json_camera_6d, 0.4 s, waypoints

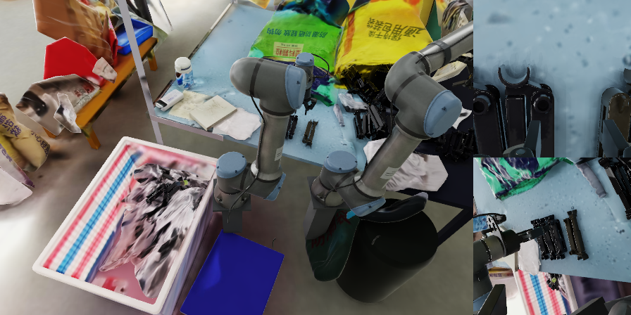R 774 -305 1199, -65 12 75, 52 79 32, 88. L 312 -224 1595, 10 58 81, 95 17 -25, 44. Camera 1968, 0 -62 -79
{"right": {"position": [0.774, -0.305, 1.199], "rotation": [0.553, -0.598, 0.579, 0.519, 0.792, 0.322], "gripper": 0.088}, "left": {"position": [0.312, -0.224, 1.595], "rotation": [0.283, -0.795, 0.536, 0.954, 0.174, -0.246], "gripper": 0.044}}

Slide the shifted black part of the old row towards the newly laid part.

{"right": {"position": [0.774, -0.305, 1.199], "rotation": [0.553, -0.598, 0.580, 0.519, 0.792, 0.322], "gripper": 0.088}, "left": {"position": [0.304, -0.229, 1.602], "rotation": [0.295, -0.767, 0.570, 0.955, 0.208, -0.213], "gripper": 0.038}}
